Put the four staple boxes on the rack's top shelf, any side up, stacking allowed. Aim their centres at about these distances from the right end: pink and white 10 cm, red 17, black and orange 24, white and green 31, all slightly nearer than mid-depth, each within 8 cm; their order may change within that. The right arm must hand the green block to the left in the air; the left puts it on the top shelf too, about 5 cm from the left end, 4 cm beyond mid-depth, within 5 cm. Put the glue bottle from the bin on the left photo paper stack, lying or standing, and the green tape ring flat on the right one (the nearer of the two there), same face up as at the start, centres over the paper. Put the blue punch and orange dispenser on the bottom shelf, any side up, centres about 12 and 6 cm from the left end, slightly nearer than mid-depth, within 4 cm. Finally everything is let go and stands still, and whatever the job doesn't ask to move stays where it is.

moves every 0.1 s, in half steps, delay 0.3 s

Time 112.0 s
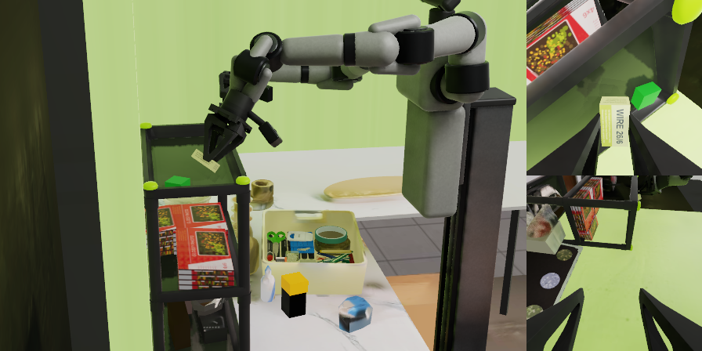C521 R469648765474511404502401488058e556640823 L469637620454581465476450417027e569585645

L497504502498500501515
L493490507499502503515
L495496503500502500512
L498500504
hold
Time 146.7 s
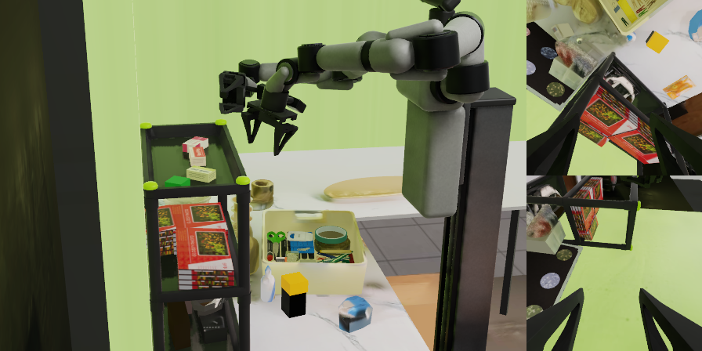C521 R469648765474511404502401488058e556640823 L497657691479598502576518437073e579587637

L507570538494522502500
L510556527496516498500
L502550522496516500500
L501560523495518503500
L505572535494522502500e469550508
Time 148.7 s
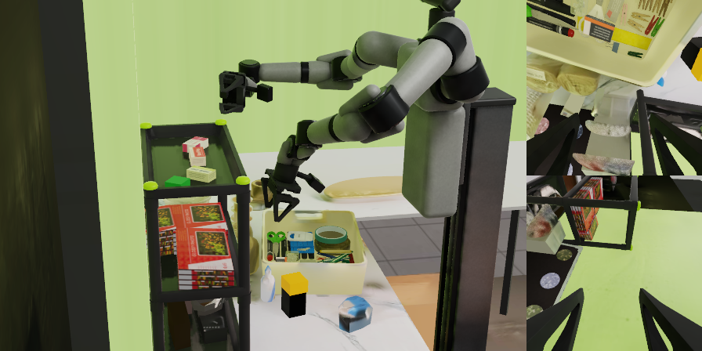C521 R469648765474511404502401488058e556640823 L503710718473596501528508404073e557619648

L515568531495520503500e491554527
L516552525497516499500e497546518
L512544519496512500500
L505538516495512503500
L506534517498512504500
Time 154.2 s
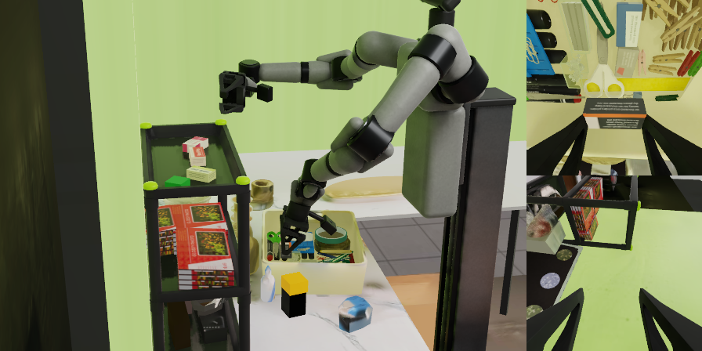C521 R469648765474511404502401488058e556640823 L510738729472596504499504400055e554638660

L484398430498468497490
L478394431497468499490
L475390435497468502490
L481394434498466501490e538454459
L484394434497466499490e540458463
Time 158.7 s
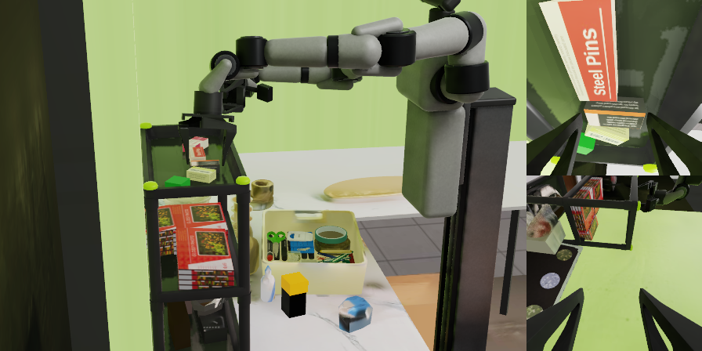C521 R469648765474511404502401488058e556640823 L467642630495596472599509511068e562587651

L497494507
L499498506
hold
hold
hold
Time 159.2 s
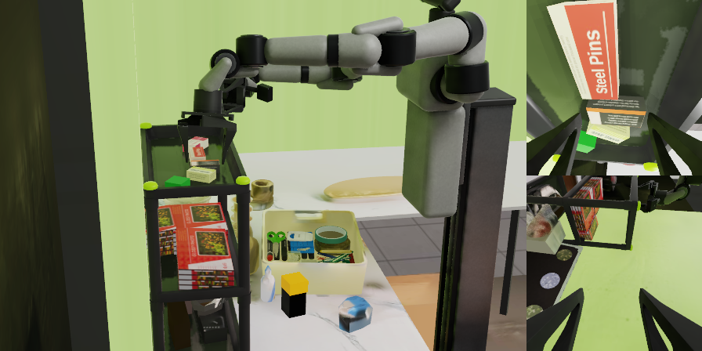C521 R469648765474511404502401488058e556640823 L467642630494596472599509511069e562587651

L502474503
L504448507
L514424529498512501500
L524420549496522500500
L534450561494532502461
L540480555494534502461
L529496531496524500473e540474491
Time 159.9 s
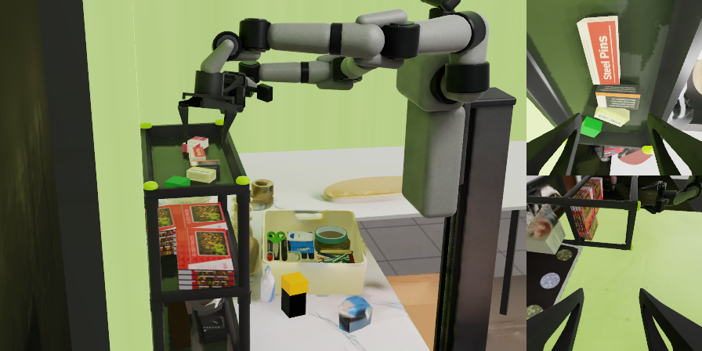C521 R469648765474511404502401488058e556640823 L467631635491596473599511505069e564583652

L529504531496522500494e537476495
L533506545495528503500
L529500546496528505500
L531506542498526504500
L538514542495528503500
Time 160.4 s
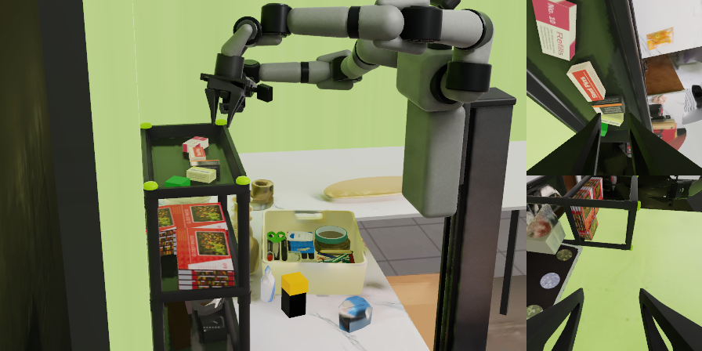C521 R469648765474511404502401488058e556640823 L474628647485595472598511484028e573576650

L536514541497526502500
L531512545498526504500
L533516545496528505500
L533522541495526503500
L530524543495526503500
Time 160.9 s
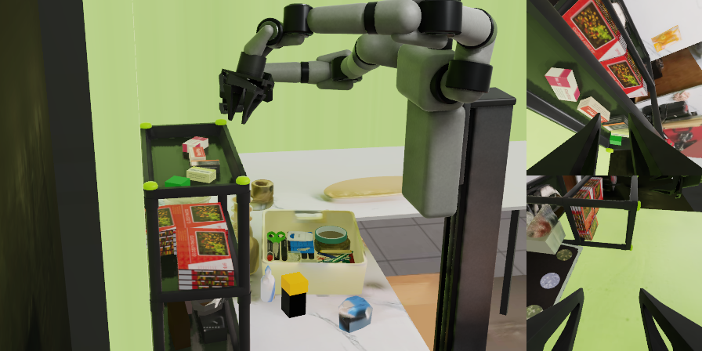C521 R469648765474511404502401488058e556640823 L483630662473593475589514457028e583572647

L530528543495528503500
L530532543495526503500
L523536540496526505500
L520542542496528505500e502514485
L521544541497528502500e498516485
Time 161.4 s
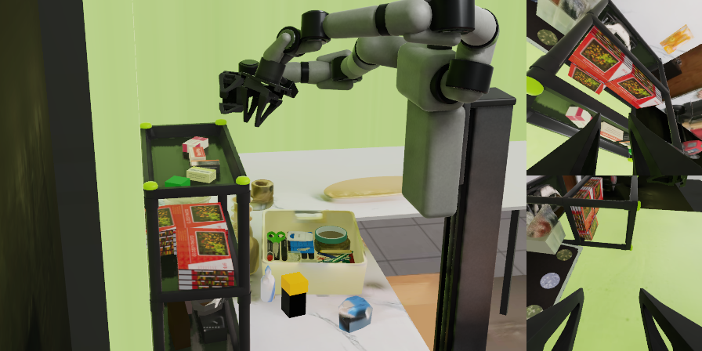C521 R469648765474511404502401488058e556640823 L490636674465591480576515437028e588571646

L522552543498528501500
L518552543497528502500
L520554542497526502500
L521556544497528502500
L521558551497530502500
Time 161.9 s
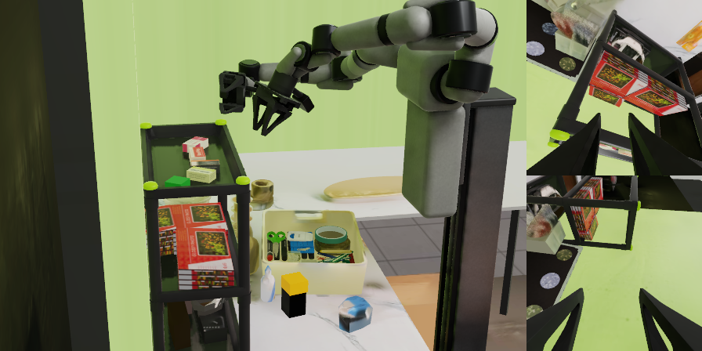C521 R469648765474511404502401488058e556640823 L494643684457589486561517422028e589573644

L520558546497528502500e476526492
L521558548497530502500e473528491
L521560548498530501500
L522556545498528501500
L524558549498528501500
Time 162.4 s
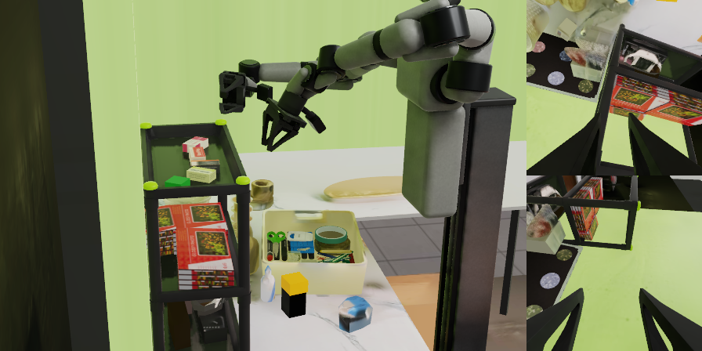C521 R469648765474511404502401488058e556640823 L498656695452587493541515410028e585576644

L525560550498530504500
L523556547499530503500
L527554547499530503500e470536498
L526554548498530504500e468540499
L529558546498528501500
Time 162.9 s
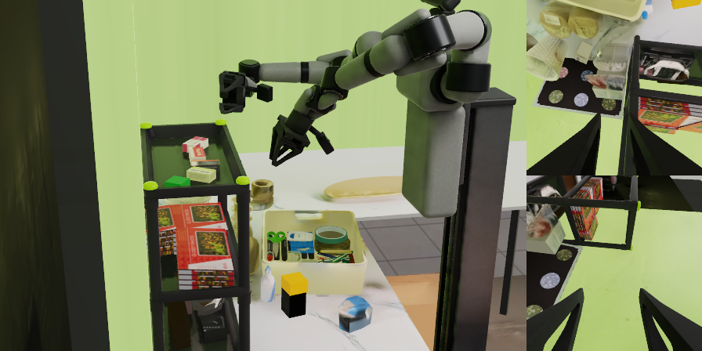C521 R469648765474511404502401488058e556640823 L502669706448586503518514403028e578581644

L531558549500530500500
L527556547499530503500
L524554537498526504500
L525554539498528504500
L525554543499530506500
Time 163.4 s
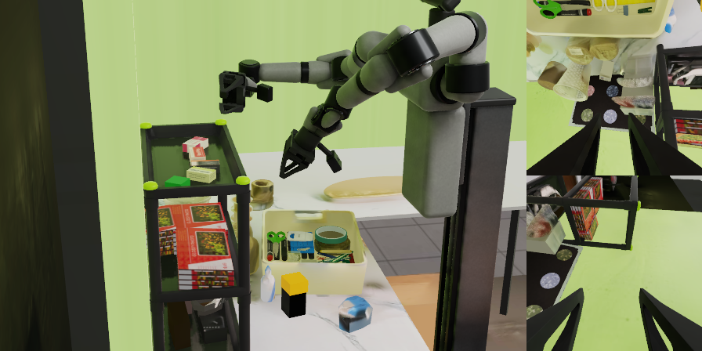C521 R469648765474511404502401488058e556640823 L508682718448584517490514401028e569590645

L525552539499526503500e472546508
L529552541499528503500e474548507
L529558541498530504500
L527552539499528506500
L534554538499528503500
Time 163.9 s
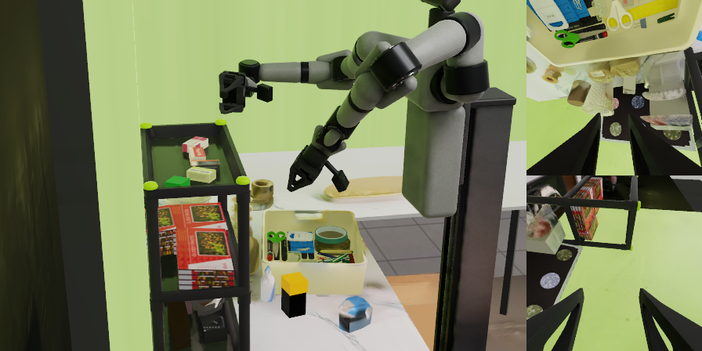C521 R469648765474511404502401488058e556640823 L514695728450582528467512406028e562598649

L531554542500530504500
L527550539499526506500
L533550541499528506500
L532552543499530506500e484554520
L531550537500526504500e488554515
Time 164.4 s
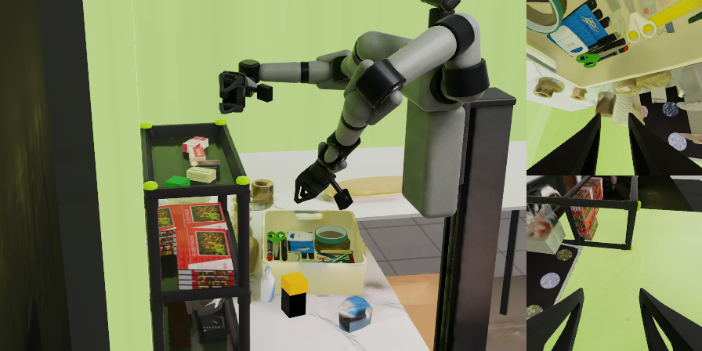C521 R469648765474511404502401488058e556640823 L519706737454580538446509416028e556607653

L538552537499526503500
L535548540500528504500
L530544536499528506500
L524530523499518503500
L519524519499514503500e501534502
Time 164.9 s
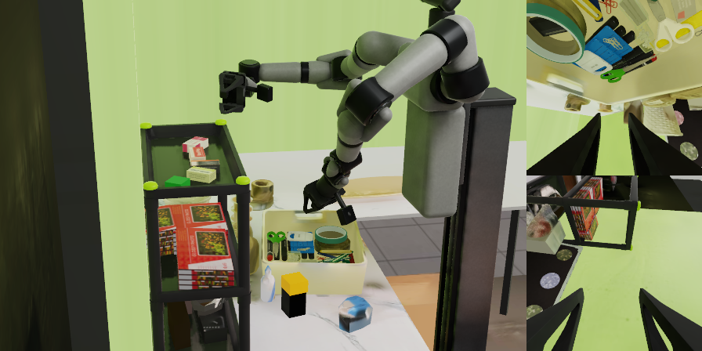C521 R469648765474511404502401488058e556640823 L527718747461578548427505432028e552618659

L517526515499514503500e504536500
L519526514498512501500
L511522510499510503500
L512516511499510503500
L511516507498508501500
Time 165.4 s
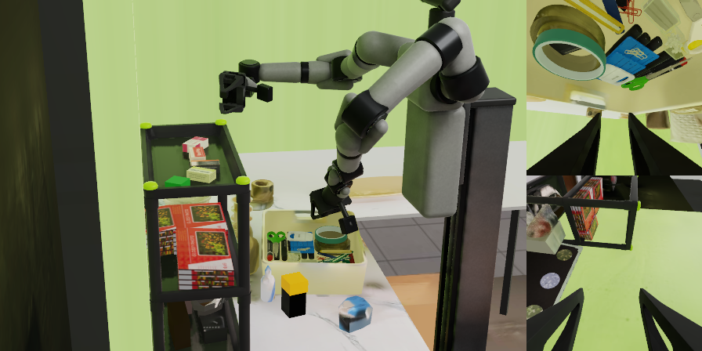C521 R469648765474511404502401488058e556640823 L532725753466577554418504443028e550626663

L511514507498508501500e505522497
L510514505498508501500e506524494
L509514504
L506516498498504501500
L502512499
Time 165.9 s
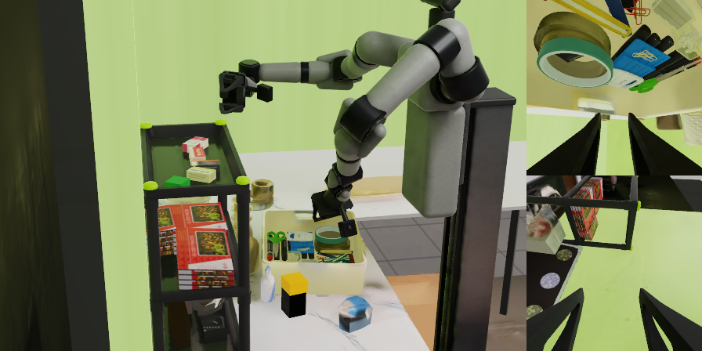C521 R469648765474511404502401488058e556640823 L535728757469577556414502450028e550629665

L502506499
L503504501
L503504498
L503504498
L502504499
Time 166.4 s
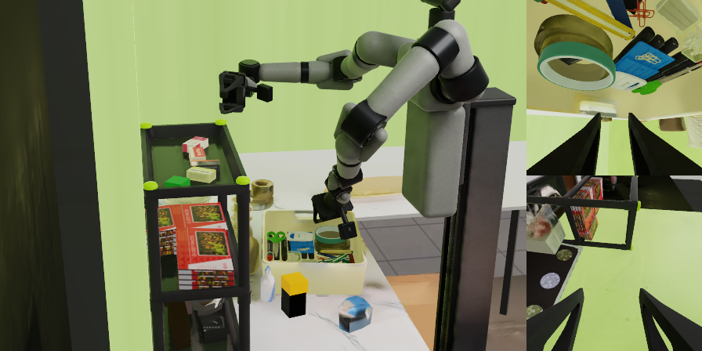C521 R469648765474511404502401488058e556640823 L535730757469577556413501450028e551631665

L502504499
hold
hold
hold
L499522506
L496538509
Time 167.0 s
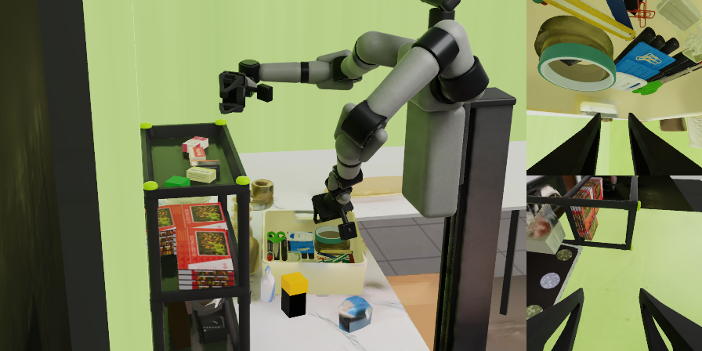C521 R469648765474511404502401488058e556640823 L535730757469577556413501451028e551632665

L499542510
L504522510
L500516512
L498516511
L496520509
L499514510
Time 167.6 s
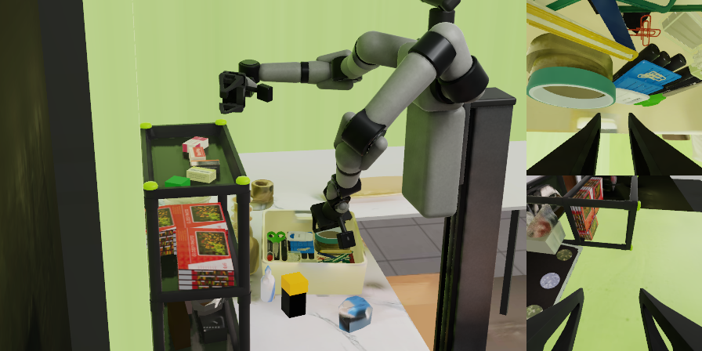C521 R469648765474511404502401488058e556640823 L534737758469577555413500451028e551637668

L499510510
L500510507
L499510506
L499510506
L500508507
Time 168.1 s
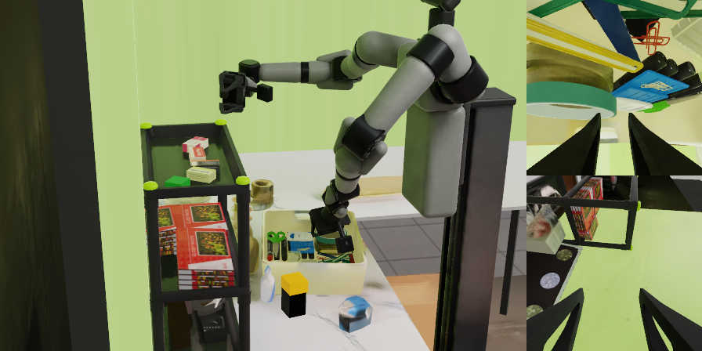C521 R469648765474511404502401488058e556640823 L533741759469577555413501451028e551641670

L500504507503500501471
L499500503503500501471
L500498500500500500484
L500498500500500500492
L500498500500500500492
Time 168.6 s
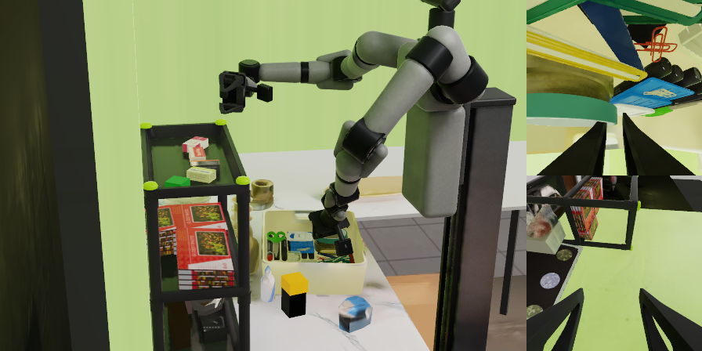C521 R469648765474511404502401488058e556640823 L533743760469577556413501451012e552643671

L501500502500500500492
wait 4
L501476497
L502454496
L491422478500492500492
L472412449498484501492
L457406425497474502492
L456408416497468502492
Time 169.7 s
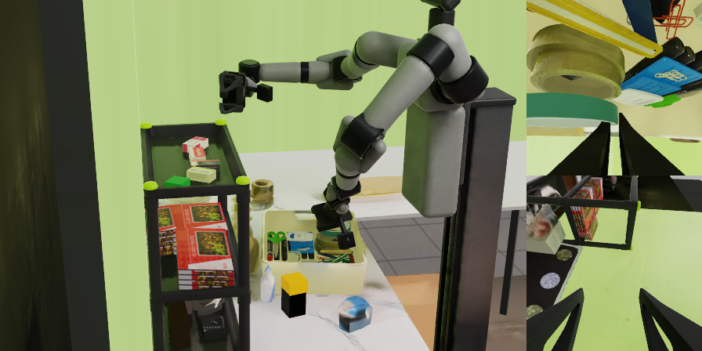C521 R469648765474511404502401488058e556640823 L536737762471576558412503453008e551638669

L461414409497464502492e540432418
L458416404497462502492e552436417
L460424395497460499492
L462428392497460499492
L459428391499460503492
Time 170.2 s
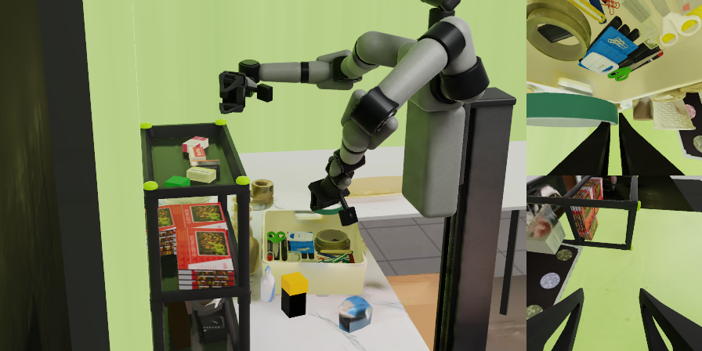C521 R469648765474511404502401488058e556640823 L528715745459577549425502434008e556620653

L457426392500460504492
L462440406499466503492
L465450423499470503492e558468465
L472456433499474503492e553478471
L485470450501482502492
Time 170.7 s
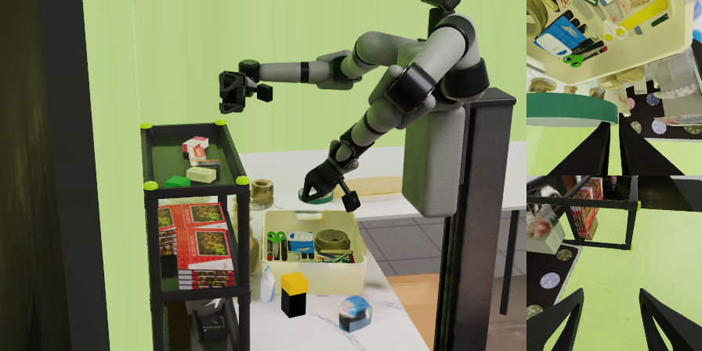C521 R469648765474511404502401488058e556640823 L521699720447578533449502414008e570605639

L487478446500482500492
L481470444500478500492
L474462433501474502492
L478468450499482503492
L479472449499482503492
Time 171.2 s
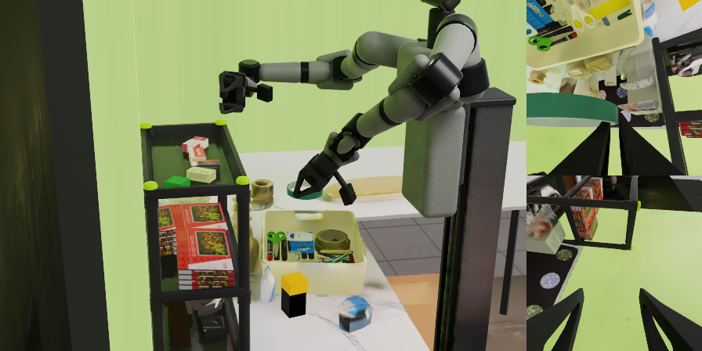C521 R469648765474511404502401488058e556640823 L516691706441577523466502406008e581599634

L474470443501478502492
L465464430501474502492
L473474446499480503492
L472480442497478502492
L466480436499474503492
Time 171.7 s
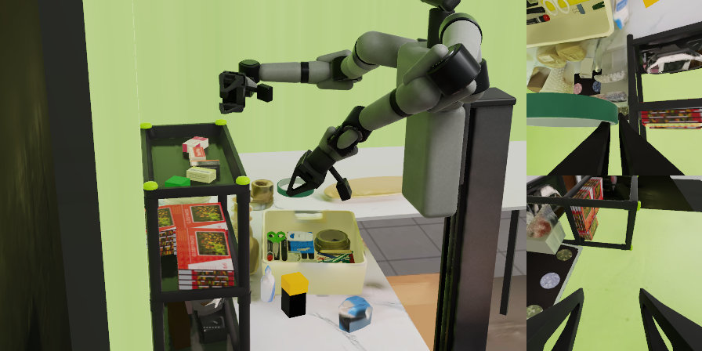C521 R469648765474511404502401488058e556640823 L510684694437577514482503402008e588594632

L454474425499472503492
L469482444499480503492
L466486450498480504492e503510493
L457488444499474503492e495516492
L450490432501470502492
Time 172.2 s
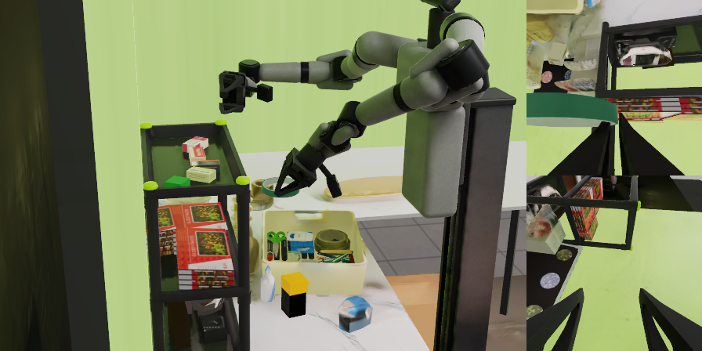C521 R469648765474511404502401488058e556640823 L503679680435576502500503400008e591592631

L474502452499480498492
L468502461498480501492
L451496460500474504492
L442496449500470504492
L442506457501472502492
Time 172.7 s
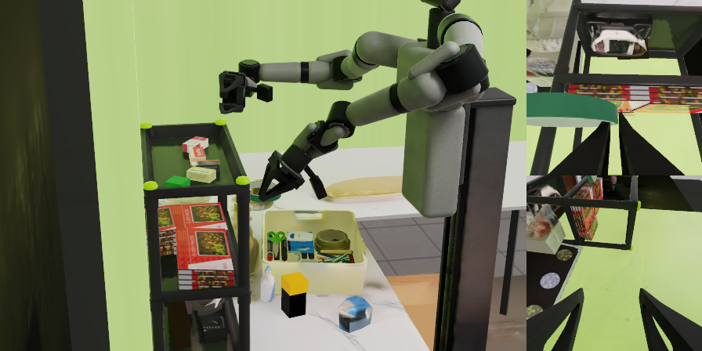C521 R469648765474511404502401488058e556640823 L494677668435575489519502402008e590594630

L438512466501472502492
L447512477501476502492e462542503
L458514486501480502492e466540503
L465518486500484500492
L468516487499486498492
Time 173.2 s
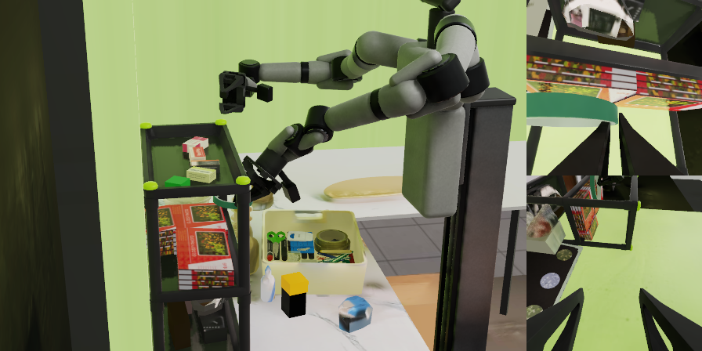C521 R469648765474511404502401488058e556640823 L480677658437573474541503409008e582599631

L471506492500488500492
L475504494503490501492
L481506493502492499492
L487508491501494497492
L488506496502494499492
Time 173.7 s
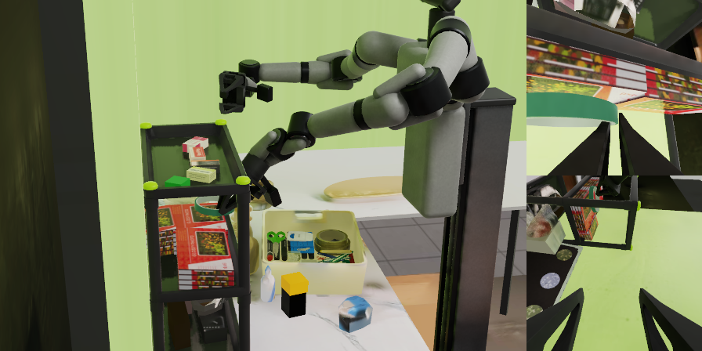C521 R469648765474511404502401488058e556640823 L471679655440573467551503414008e575606633

L488504496
L490506495500494500492
L489504493
L491502496
L494498494500498500517
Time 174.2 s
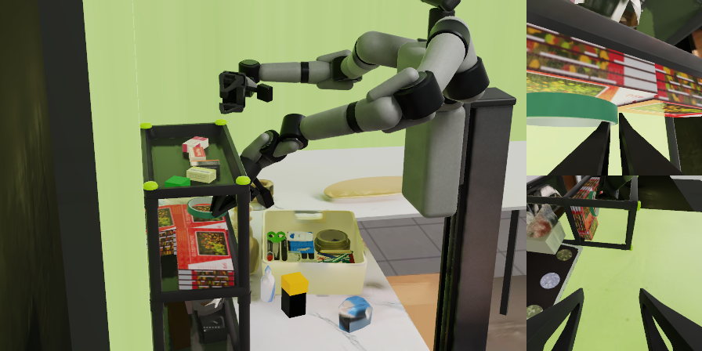C521 R469648765474511404502401488058e556640823 L468681655441573465554503416008e572608634

L497498495500498500517
L497498495500498500515
L500498496
L500498496
hold
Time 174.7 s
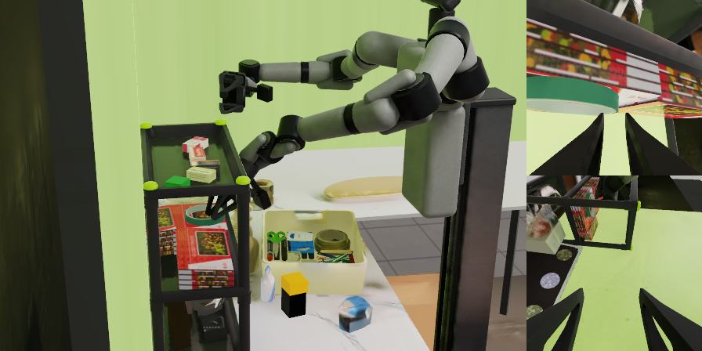C521 R469648765474511404502401488058e556640823 L467682654442573465555504417023e571609635

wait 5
L508476505
L516454511
L539466525503500498500
L555492531505498497500
L561516530505496497500
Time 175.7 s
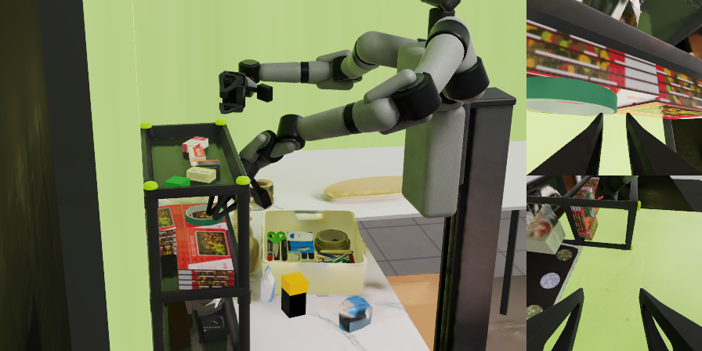C521 R469648765474511404502401488058e556640823 L468680655443574464556503417023e571608635

L564526533510494494529e525512484
L561522537515490490529e523514483
L563526540519488488517
L539516525510492494500
L536522527512492492500
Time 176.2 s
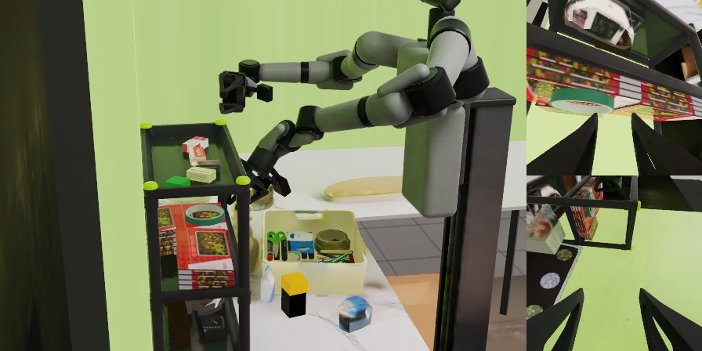C521 R469648765474511404502401488058e556640823 L481679662447578467559506419042e577605632

L546534535517488489500
L550540544520488487500
L548542543520488487500
L547544544522486486500
L544538543520488487500e501536494
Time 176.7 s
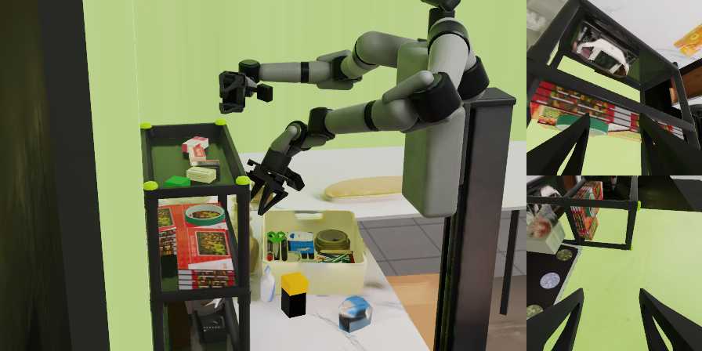C521 R469648765474511404502401488058e556640823 L491685670456586473567511427051e579608630

L543540541519488485500e502540496
L543542546522486486500
L538538537519486488500
L540536544519486488500
L540538552521486489500
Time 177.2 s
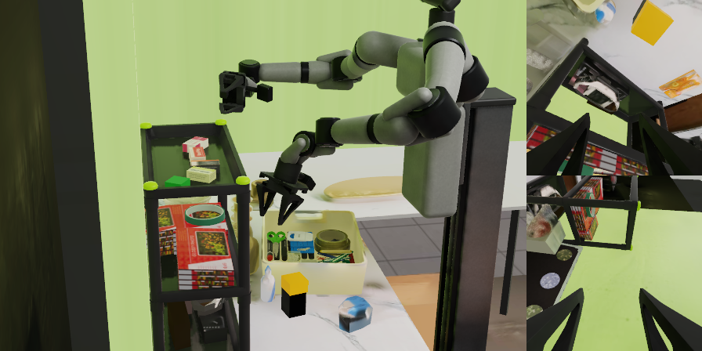C521 R469648765474511404502401488058e556640823 L502696678470594484577514438051e579616629

L537534550520490490500
L536534548521488489500
L538536552523484488500
L534532550520488490500
L534532550520488490500
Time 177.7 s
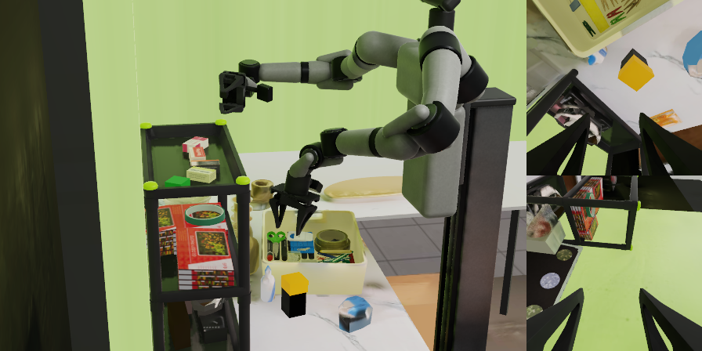C521 R469648765474511404502401488058e556640823 L511706686483598495586512451051e579623629

L535534551521484489500
L534532547520486490500
L538532549520486490500
L535532551520484490500
L534530550520486490500
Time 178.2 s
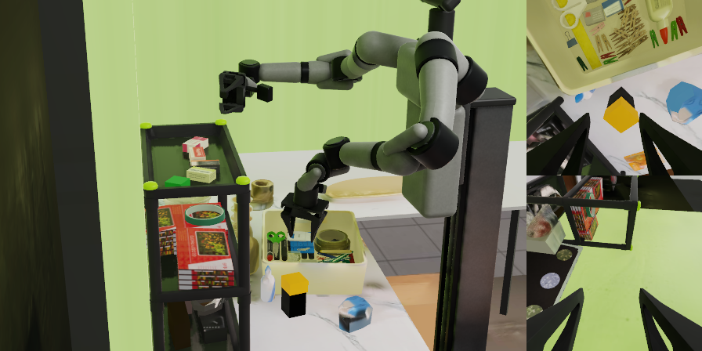C521 R469648765474511404502401488058e556640823 L521715696495599510593508464051e580632630

L536532548519486488500e518552510
L535536544519482488500
L541534545517484489500
L542534547517484489500
L540534544517484489500
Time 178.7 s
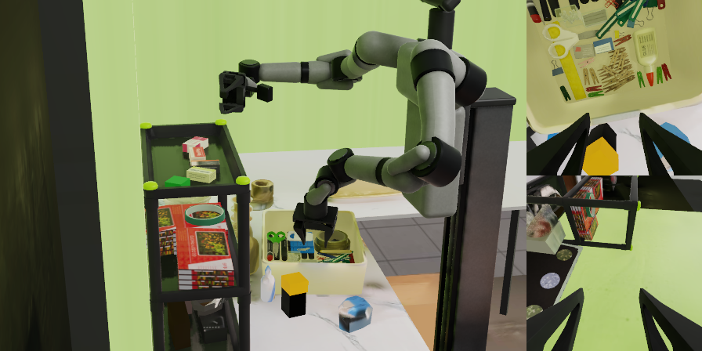C521 R469648765474511404502401488058e556640823 L529724706503597524598502478051e583643632

L535534540517484489500
L520524520509488492500
L514518515507490496500
L513516517507490496500
L512518516507490496500
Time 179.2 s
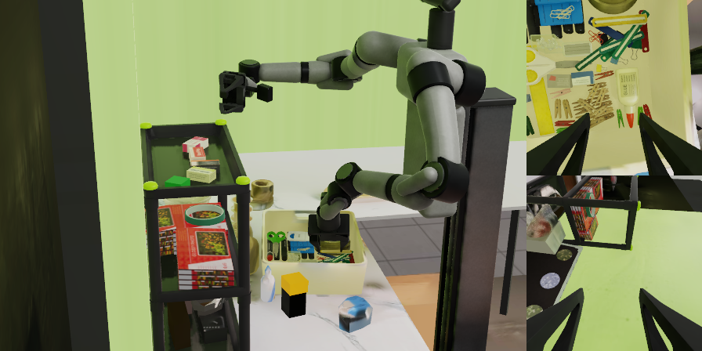C521 R469648765474511404502401488058e556640823 L540733715510592538599493490051e588653635

L517516515505492497500
L508512512504494500500
L505508508503496498500
L503508508502496499500
L501506509503496501500
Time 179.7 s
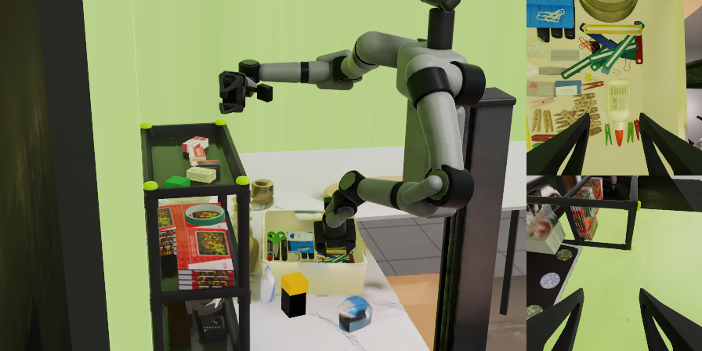C521 R469648765474511404502401488058e556640823 L544737719511589544599489496051e591657636

L504506510504494500500
L504508507504494500500
L502506503
hold
L496500500
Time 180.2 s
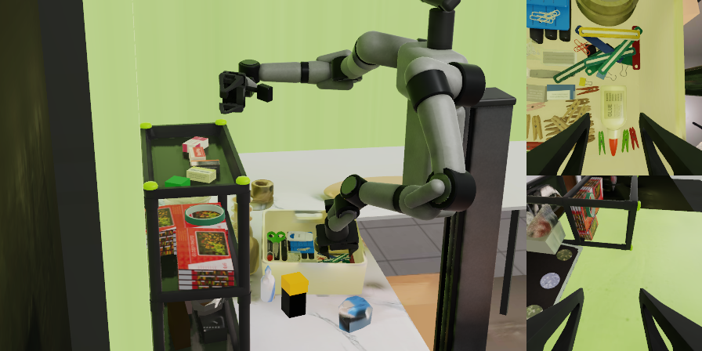C521 R469648765474511404502401488058e556640823 L546739720512588547599487499051e593659637

L494500502
L496500500
hold
hold
hold
